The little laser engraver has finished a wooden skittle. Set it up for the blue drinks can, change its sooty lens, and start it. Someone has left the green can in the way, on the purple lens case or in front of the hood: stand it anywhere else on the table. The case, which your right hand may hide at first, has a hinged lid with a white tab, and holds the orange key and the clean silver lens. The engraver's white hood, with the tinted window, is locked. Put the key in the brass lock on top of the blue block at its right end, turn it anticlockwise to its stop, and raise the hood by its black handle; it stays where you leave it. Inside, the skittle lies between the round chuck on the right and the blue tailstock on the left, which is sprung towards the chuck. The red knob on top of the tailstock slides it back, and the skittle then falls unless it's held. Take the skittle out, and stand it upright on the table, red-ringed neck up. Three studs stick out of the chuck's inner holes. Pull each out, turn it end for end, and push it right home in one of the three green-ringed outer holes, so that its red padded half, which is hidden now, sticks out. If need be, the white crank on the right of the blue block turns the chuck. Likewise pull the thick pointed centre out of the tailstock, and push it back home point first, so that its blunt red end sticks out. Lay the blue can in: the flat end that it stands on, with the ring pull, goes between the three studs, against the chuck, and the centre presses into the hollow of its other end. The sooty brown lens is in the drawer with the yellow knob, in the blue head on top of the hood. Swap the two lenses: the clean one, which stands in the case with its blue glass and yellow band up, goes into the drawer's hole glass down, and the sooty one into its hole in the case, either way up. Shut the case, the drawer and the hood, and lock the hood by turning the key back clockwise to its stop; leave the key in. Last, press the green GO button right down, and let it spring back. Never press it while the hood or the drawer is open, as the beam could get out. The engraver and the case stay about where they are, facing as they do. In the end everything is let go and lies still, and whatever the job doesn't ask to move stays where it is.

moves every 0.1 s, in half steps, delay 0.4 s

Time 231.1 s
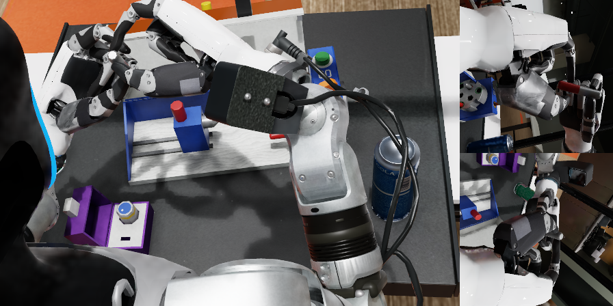C554 R456608355402520499488450586010e509637294 L457615358586457472496549413024e410638307

L498502502500500500474
L494504503500502500474
L494504503500502500494
L494504505500500498495
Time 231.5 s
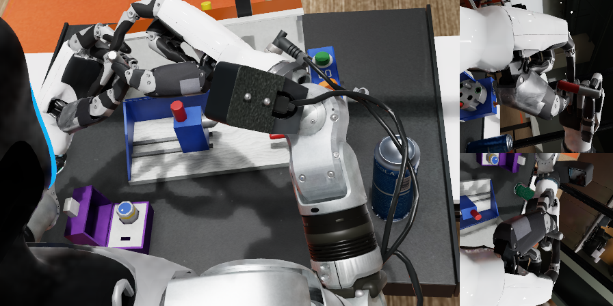C554 R456608355402520499488450586010e508637294 L457615357586457471496549413024e410638307

L494504505498498498495
L494502505498498498495
L496502502
L496502502
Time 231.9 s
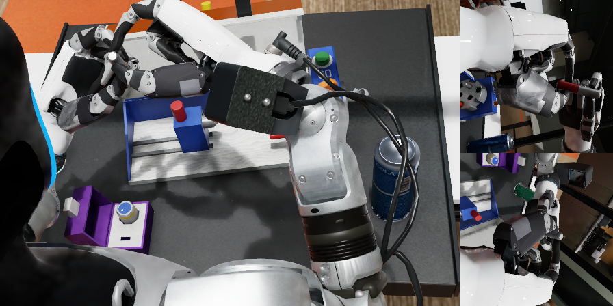C554 R456609355402520498488451586010e508637294 L457615357585458470494550414008e411638308

L496502502
L496502502
L496502502
L496502502
R500498502500500500520 L496502502
R500498502500500500520 L498502502
R500498502500500500511 L498502502
R500504500498500498505 L504496498
R500504500 L504496498
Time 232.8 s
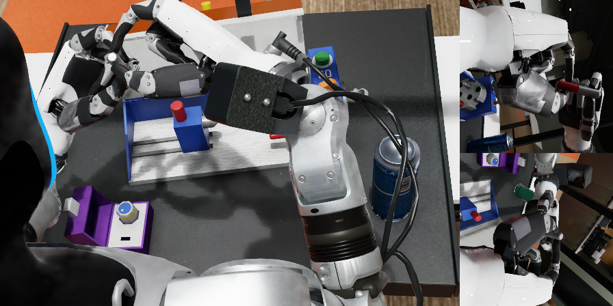C554 R456609355402521498488451586011e508637294 L457615357585457470494550414008e411638308

R500504500 L504496498
L504496498
L502498498
R524500499
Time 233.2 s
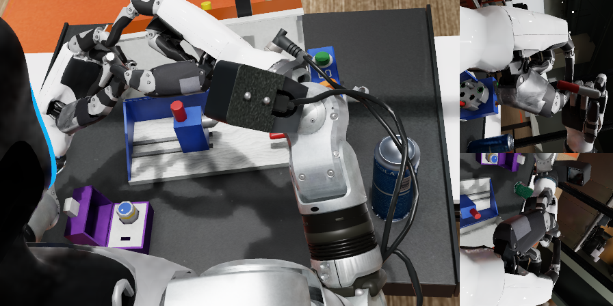C554 R456608355402520499489450586020e509636294 L456616358585456472495548413008e411638308

R550498501500502496500
R573508508499510486500
R580522514495518476500
R556522512496514480500
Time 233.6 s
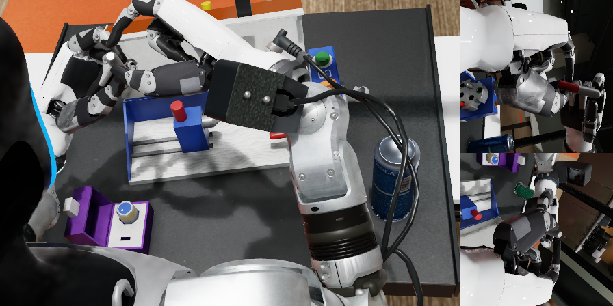C554 R456608355402521498488451586020e510636294 L456616358585457471495549413008e411638308

R554526512496518478500 L513512511499492514495
R558534516495522472500 L524526522499486528495
R570544519494526464500 L535536524498482538495
R570542519494526464500 L535542526496482541495
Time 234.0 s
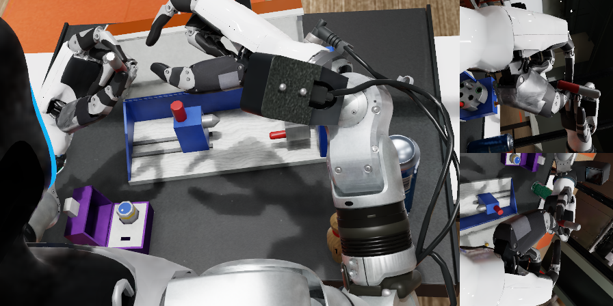C554 R468610356405532504488453587020e515633292 L456616358585457471495549413008e410638308

R572544519494528464500 L535542526496482541495
R573544521494528464500 L533542529496480541495
R575544520494528462500e528476479 L531542529494480541495
R575542520496528462500e528476479 L529542531496478541496
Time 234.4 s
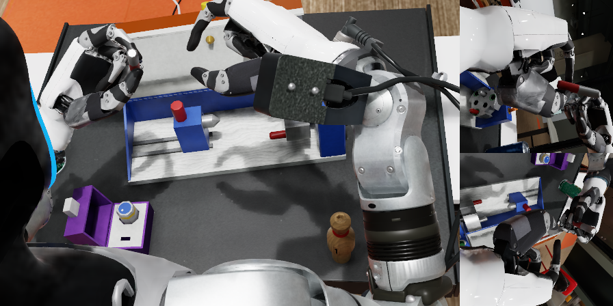C554 R477617358414549513490458590020e520631290 L461620362594473480495547412008e408637308

R575544520496528464500 L529542531496478541496
R572544519496526464500 L527544531496478539496
R577544520496528462500 L525544532496478541496
R579544520494530462500 L524542534496478541496
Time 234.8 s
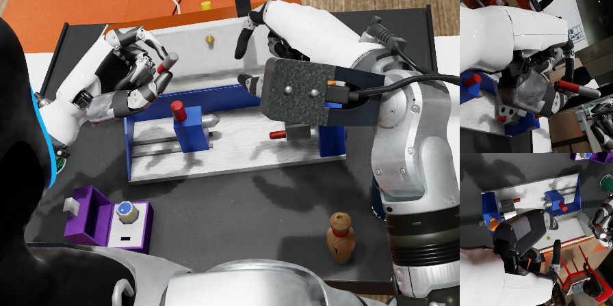C554 R489624361430567523494463593020e524627287 L467628367600498491493544410008e404636308

R579544520494530462500 L522542534496476541495
R578542518496528460500 L520544534496476541495
R580542518496528460500 L517548532496476541495
R582542517496530460500 L514550533496476541495
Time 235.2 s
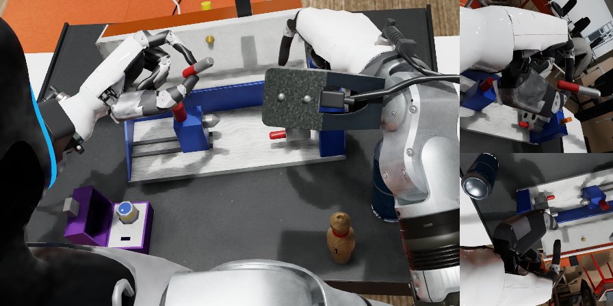C554 R500632364449581529499466594020e527624285 L473636371598521501493540409008e404635309

R584542519496530460500 L509554531498474540495
R586538519498530460500 L507556529498474542495
R564522513501522472500 L505558528498474542495
R543508508502514484500 L501560530498474542495
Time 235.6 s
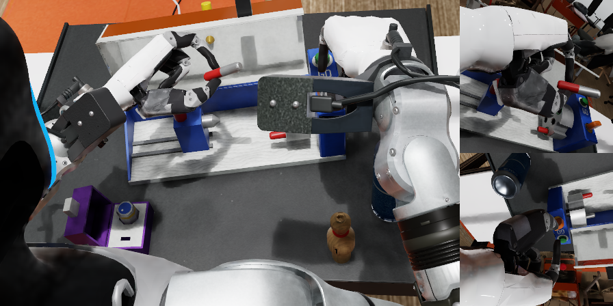C554 R510639366472591531505469595020e528623285 L478644376589544511494535407008e407635312

R527496505503508492500 L494542523499480528495
R521494504501506494500 L490540521499482524495
R521492504504506496500 L496534519500486522495
R521492504504506496500 L496534523500486522495
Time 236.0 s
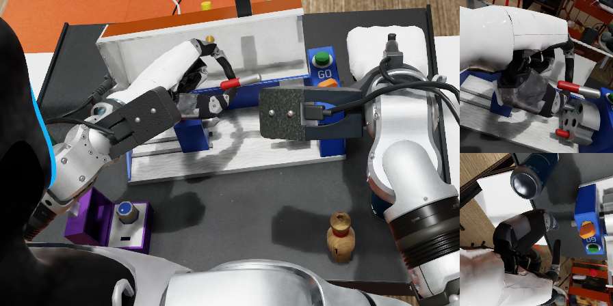C554 R518645368489595531510470595020e528622285 L481654379574565520498532405008e414634316

R516494502 L496530521502488520495
R512496503 L494518517503490512495
R508498501 L495512515503492508495
R504500500 L497508512502496504495
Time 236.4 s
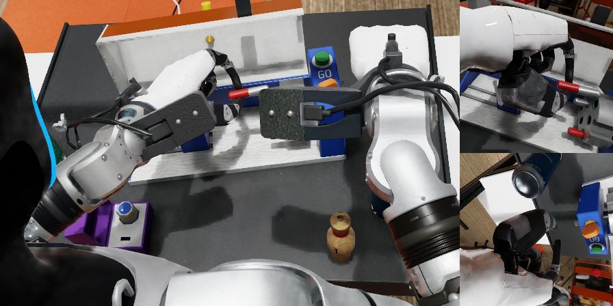C554 R519645368491595531511470595020e528622286 L482661381563574524500530405008e420633318

L499508512504496504495
L501508512
L507508511
L505508512502498504495
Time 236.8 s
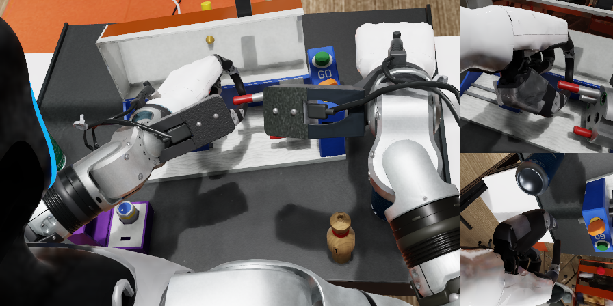C554 R521644368492594532512469594020e528622285 L482665382558578525502529404008e423633319

L503502510
L499498508
L499496506
L501494506
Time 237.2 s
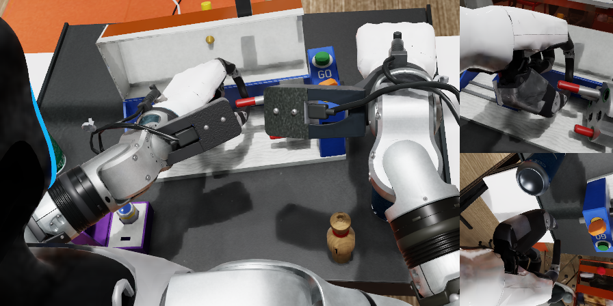C554 R521645368493594532512469594020e528622285 L483667383557578526503530405008e425633319

L501494506
L501492506
L500492504
L498494504
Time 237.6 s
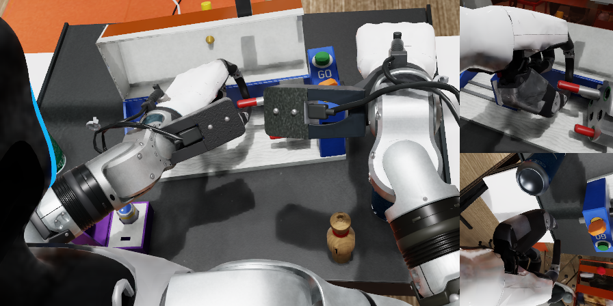C554 R521644368493594532512469594020e528622285 L483668384556579526503529404008e426632319

L498496504
hold
hold
hold
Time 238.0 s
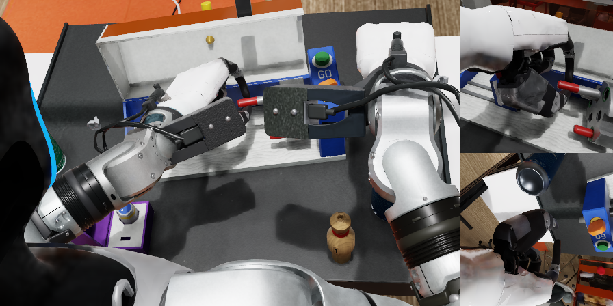C554 R521644368493594532512469594020e528622285 L483667384556578526503530405008e426632319

hold
L504500502502502500495
L508498503
L512500503
L516500500
L512502499
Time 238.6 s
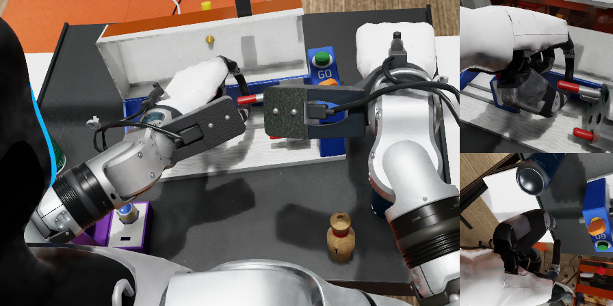C554 R521644368493594532512469594020e528622285 L483667384556578527503531405008e427632319

L510502501
L514500501
L514500501
L514500501
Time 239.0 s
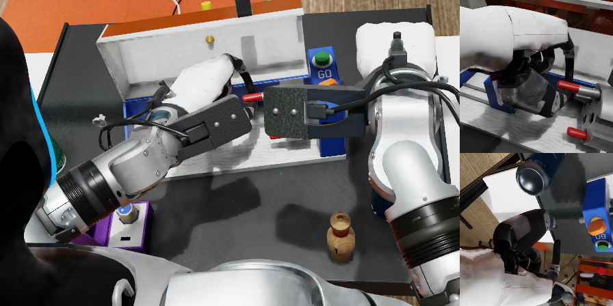C554 R521644368493594532512469594020e528622285 L485667385556578527502531405008e428631319

L514500501
L512500501
L514500501
L516500500
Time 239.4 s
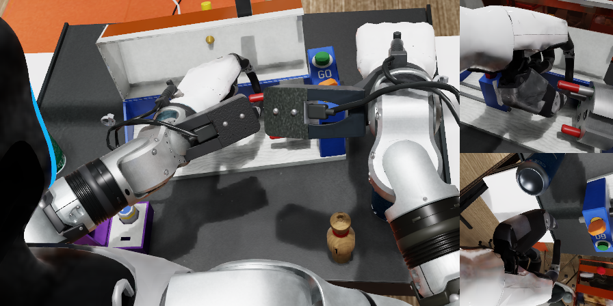C554 R521644368493594532512469594020e528622285 L487667385556578527502531405008e431631320

L512500499
L512500499
L514500499
L516500498
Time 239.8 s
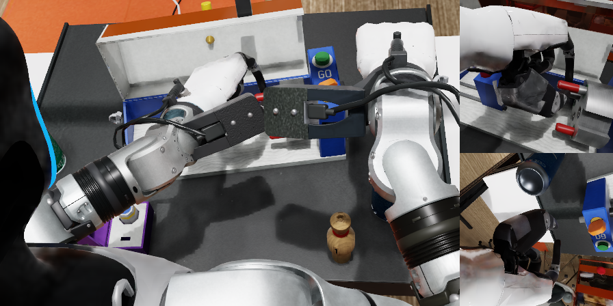C554 R521644368493594532512469594020e528622285 L490667385556578527502532405008e433630320

L516500498500502500495
L512500499
L508500497
L506500497
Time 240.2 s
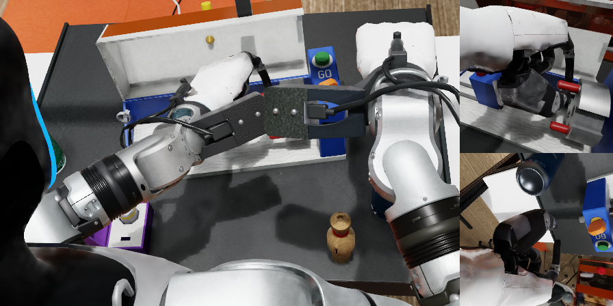C554 R521644368493594532512469594020e528622285 L491667385556578528503532405008e435629320

L506498495
L506498495
L506498495
L506500497
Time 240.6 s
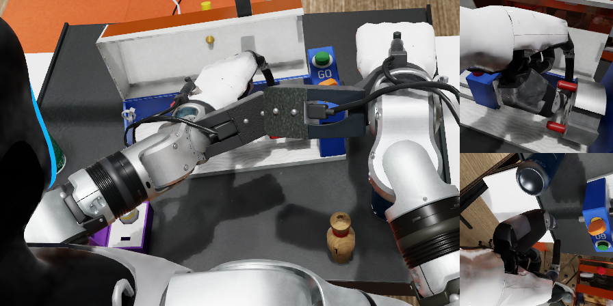C554 R521644368493594532512469594020e528622285 L492667385555578528502532405008e436628320

L506500497
L503498492
L501496486504500500495
L502498480
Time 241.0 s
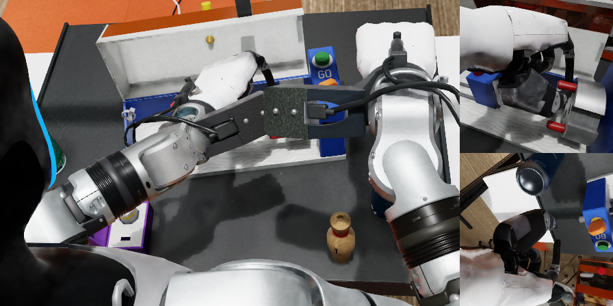C554 R521644368493594532512469594020e528622285 L492667385556578528502532405008e436628320

L500498482
L500502482504500502495
L500502482506500501495
L500504484508500501495
